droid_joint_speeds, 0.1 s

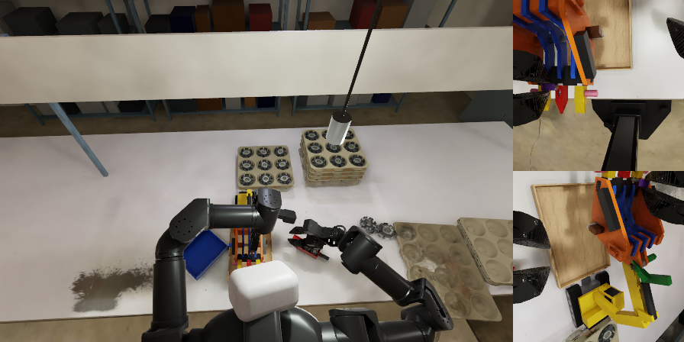R joints -15 -66 8 -141 -37 56 39, 416 -156 237, 39 60 -70, 92 -34 22, 24. L joints -115 5 -105 -95 35 79 -95, 346 14 286, -35 19 -92, -93 4 36, 9. Camera -57 16 1258, 64 -3 -77, -5 -100 0

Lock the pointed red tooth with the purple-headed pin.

[0.00, 0.00, 0.00, 0.00, 0.00, 0.00, 0.00, 0.74, 0.00, -0.03, -0.03, 0.04, -0.01, -0.03, -0.04, 1.00]
